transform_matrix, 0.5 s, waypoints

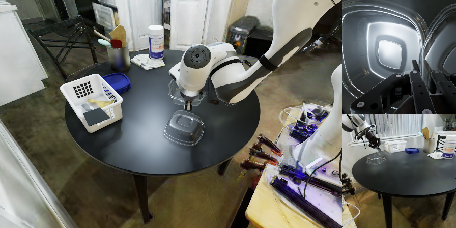R 525 138 122, 28 -40 -87, -49 72 -49, 11. Camera 212 675 639, 43 -58 -69, -79 -61 2
matrix: -0.824 -0.495 0.277 0.525 -0.567 0.721 -0.400 0.138 -0.002 -0.486 -0.874 0.122; gripper: 0.011

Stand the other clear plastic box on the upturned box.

matrix: -0.852 -0.454 0.261 0.486 -0.524 0.735 -0.431 0.211 0.004 -0.503 -0.864 0.122; gripper: 0.000
